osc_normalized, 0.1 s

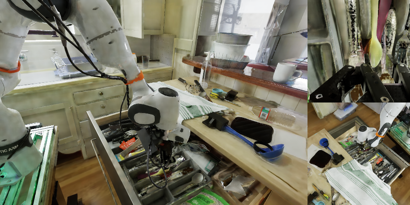R 534 -208 -118, 4 0 -100, 7 100 0, 32. Camera 273 -598 417, 40 80 -45, 90 -43 4

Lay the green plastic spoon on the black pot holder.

[0.001, 0.001, -0.007, 0.000, 0.000, 0.000, 0.27]
